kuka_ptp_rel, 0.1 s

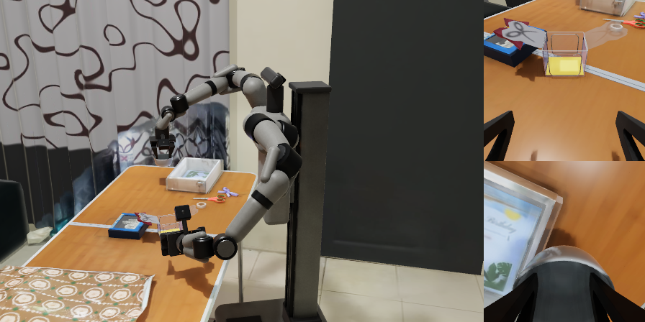R joints -64 82 -62 -124 -1 29 -74, 425 -280 118, 0 0 -100, 100 5 0, 45. L joints -27 87 -55 -85 67 -45 -81, 393 323 75, 15 -94 -31, -99 -16 0, 88. Torso joints 509. Base. Camera 439 1741 838, -15 -93 -34, -99 16 0

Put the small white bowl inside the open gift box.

R: PTP_REL {A1 -0.64, A2 -3.26, A3 -0.67, A4 -1.69, A5 -0.70, A6 5.04, A7 -0.54}
R: GRIP(53.6)
L: GRIP(90.0)
